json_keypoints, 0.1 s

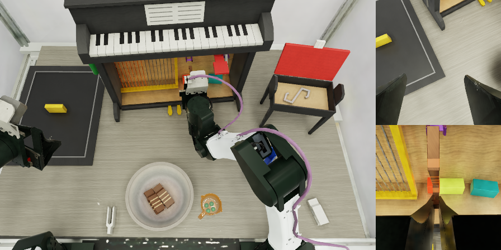R 501 -67 104, 99 11 -8, 11 -99 2, 8. L 259 289 247, 79 -35 -50, -41 -91 0, 80. Camera 12 -44 826, 43 -2 -90, 0 -100 2
{"right": {"points": [382.6, -79.7, 113.9, 499.9, -52.9, 103.5, 503.0, -80.3, 104.1]}, "left": {"points": [164.1, 331.8, 307.2, 238.8, 243.9, 247.4, 279.5, 334.8, 247.5]}}

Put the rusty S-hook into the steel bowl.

{"right": {"points": [343.0, -81.1, 117.1, 460.8, -57.9, 107.3, 463.0, -77.8, 107.4]}, "left": {"points": [164.1, 332.0, 307.0, 238.8, 243.9, 247.4, 279.5, 334.8, 247.5]}}
